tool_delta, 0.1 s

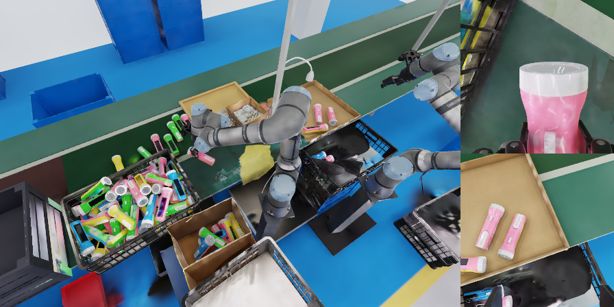R 841 771 1008, -8 88 47, 98 -2 19, 87. L -186 1073 772, -10 97 -20, 43 22 87, 43. Camera 1186, 0 81 59, 100 0 0

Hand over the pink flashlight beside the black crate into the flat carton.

R500500500500500500501 L485566478498501499460
